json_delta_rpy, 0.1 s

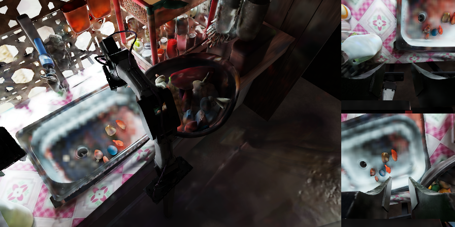R 386 -294 198, 51 -13 -85, -30 -95 -4, 38. L 280 152 311, 45 0 -90, 0 -100 0, 59. Camera -199 -4 941, 38 -39 -84, -70 -71 2

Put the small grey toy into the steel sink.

{"right": {"position": {"x": -21.1, "y": -11.0, "z": 2.5}, "rotation": {"roll": 1.2, "pitch": -0.7, "yaw": -7.1}}, "left": {"grip": 0.67}}
